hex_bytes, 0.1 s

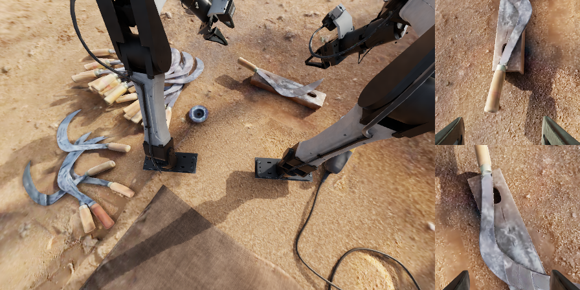R 323 387 430, -38 80 46, 78 1 63, 57. L 23 361 522, 73 68 -4, -38 35 -86, 60. Camera 601, -3 96 29, 100 4 0

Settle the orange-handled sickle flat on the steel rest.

done
